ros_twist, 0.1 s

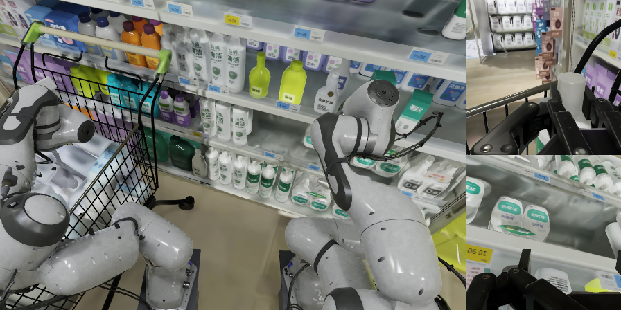R 351 -304 402, 47 -1 -88, 0 100 -1, 88. L 434 751 454, 52 85 -9, 85 -52 -4, 27. Camera -311 16 1141, 60 1 -80, 2 -100 0

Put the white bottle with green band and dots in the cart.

right_twist: {linear: {x: 0.000, y: 0.000, z: 0.000}, angular: {x: 0.00, y: 0.00, z: 0.00}}
right_gripper: {position: 0.088}
left_twist: {linear: {x: 0.003, y: -0.003, z: 0.000}, angular: {x: 0.00, y: 0.00, z: 0.00}}
left_gripper: {position: 0.067}
